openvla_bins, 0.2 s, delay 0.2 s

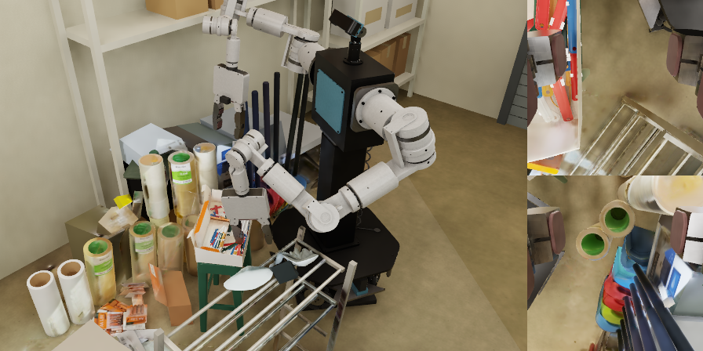R -153 -191 2119, -9 84 53, -79 -39 48, 101. L -34 245 1885, 12 66 74, 99 0 -16, 102. Camera 1756, 0 -83 -56

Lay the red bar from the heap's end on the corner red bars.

128 128 128 128 128 128 254 128 128 128 122 128 130 254
